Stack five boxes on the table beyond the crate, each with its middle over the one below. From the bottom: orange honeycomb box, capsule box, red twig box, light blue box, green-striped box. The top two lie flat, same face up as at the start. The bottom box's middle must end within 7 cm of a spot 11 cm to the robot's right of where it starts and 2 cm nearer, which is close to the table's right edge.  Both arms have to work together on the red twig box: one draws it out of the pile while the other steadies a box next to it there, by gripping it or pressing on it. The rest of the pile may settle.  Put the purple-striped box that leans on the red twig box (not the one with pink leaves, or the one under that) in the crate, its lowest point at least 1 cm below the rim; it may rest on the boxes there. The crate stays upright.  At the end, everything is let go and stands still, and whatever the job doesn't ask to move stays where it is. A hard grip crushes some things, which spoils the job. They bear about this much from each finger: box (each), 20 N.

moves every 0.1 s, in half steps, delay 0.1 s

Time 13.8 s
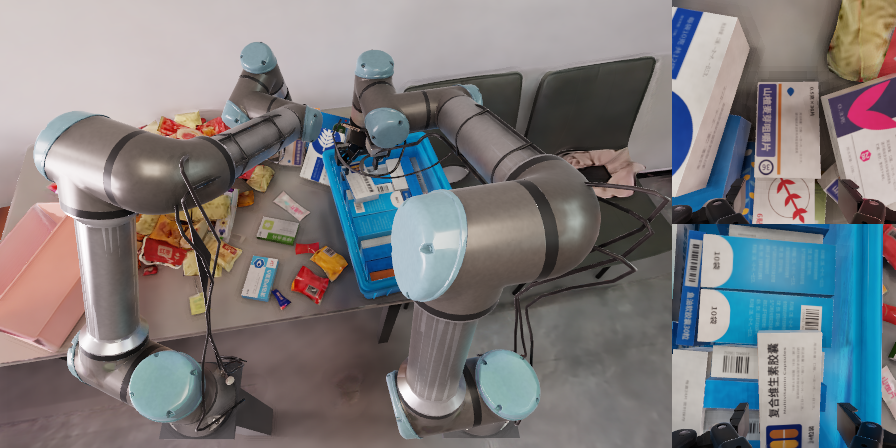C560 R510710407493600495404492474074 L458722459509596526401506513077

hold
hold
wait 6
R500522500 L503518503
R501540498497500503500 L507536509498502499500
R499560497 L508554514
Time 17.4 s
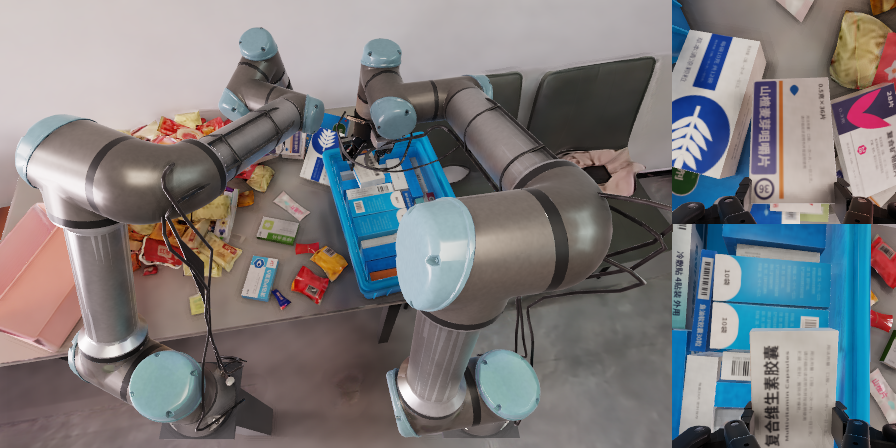C560 R512703406492599493404490474061 L461711454510596525401506514066

L501506503
L499506502
hold
hold
hold
hold
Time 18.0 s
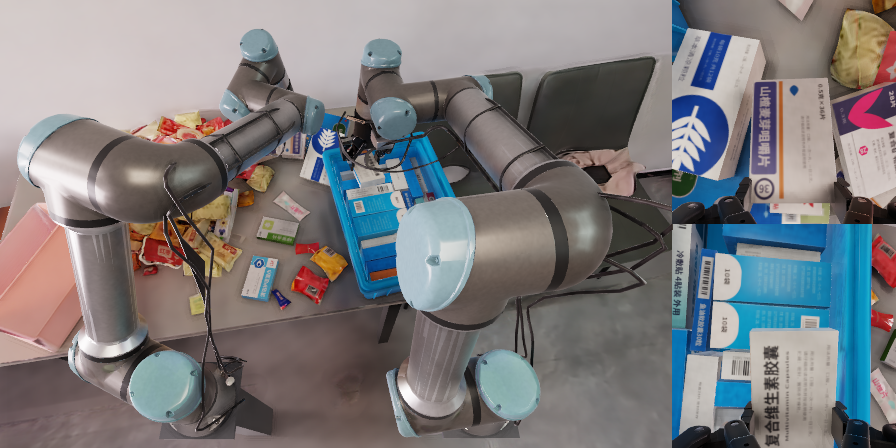C560 R512703406492599494404490474061 L461712455510596525401506514066

hold
hold
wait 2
R500476500 L501470498
R500452500 L501444498
R505414510 L510390485503506499500
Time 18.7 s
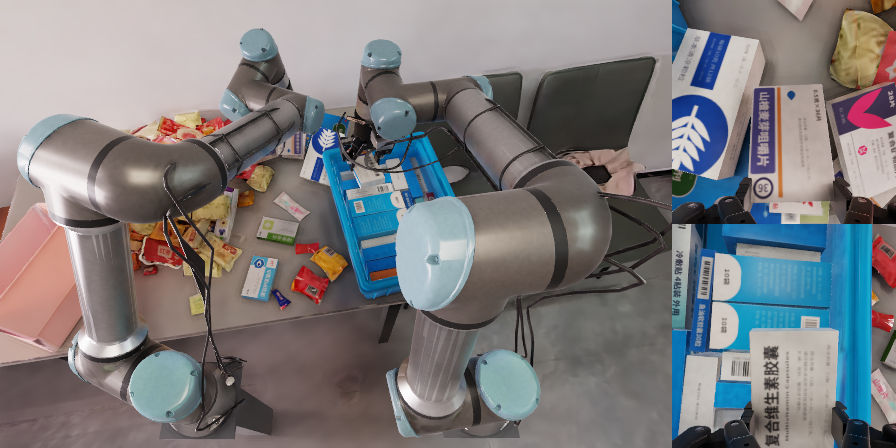C560 R512703406492599493404490474061 L461711455510596525401506514066

R509384522504502500500 L519344471503512497500
R528392562509506499500 L547328432508530496500
R547408597511510498500 L571322396511544493500
R570438639516514497500 L596354357515560493500
R584464670518518498500 L613388324519572490500
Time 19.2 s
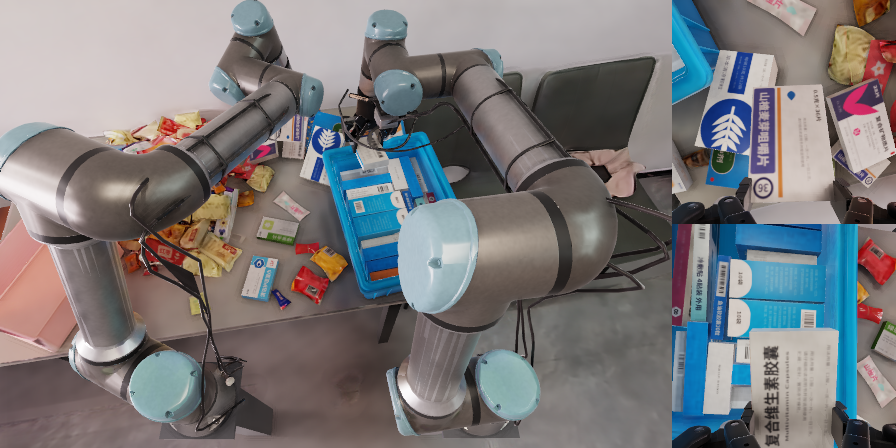C560 R514690412492600496403491475061 L465690448514596526403507524066

R595480691518520496500 L627430304519582488500
R601488704520522497500 L633458293521588489500
R601494709520522497500 L637480287522590487500
R601498709520522497500 L639490283524592488500
R593518686520520497500 L640500281524592488500
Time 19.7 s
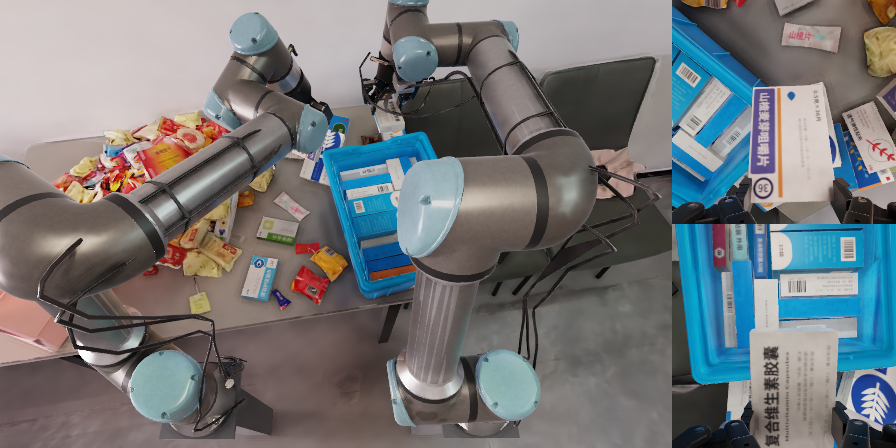C560 R529687443494600507401495486061 L486679417532591526425508566066

R582540663518518498500 L638506280524592488500
R561588617513512499500 L628516296521584489500
R541632579509508499500 L618524311519578490500
R526672546504504500500 L591536355514560492500
R514698525 L566546392511544493500
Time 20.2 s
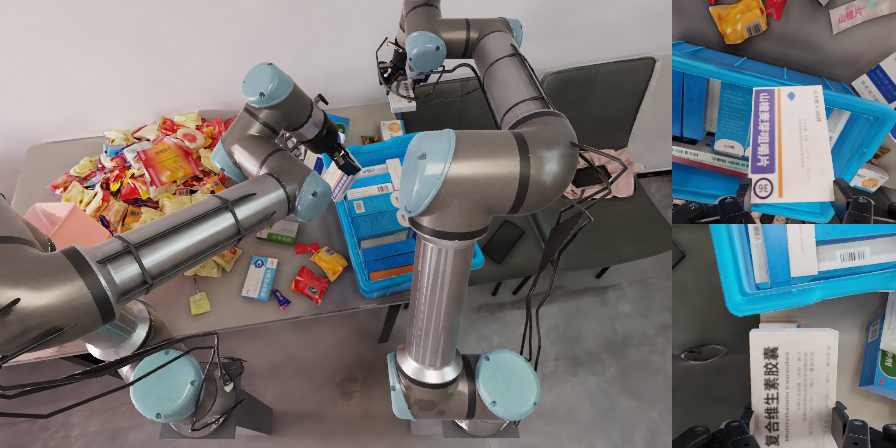C560 R538698463495599515400497492061 L505680387547586518461502592066

R508698512 L540538432506528496500
R505686504 L524528460503516497500
R504654500 L513516477503508499500
R503622499 L507508488
R503582499 L503504493
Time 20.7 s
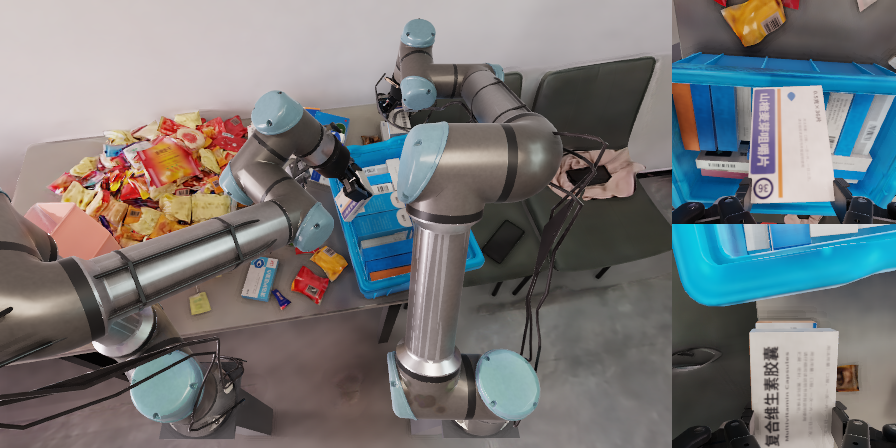C560 R539725464496599515400497493061 L510685379551585515472500596066

R503550499 L501502496
R502526501
R502514501
R502506501
hold
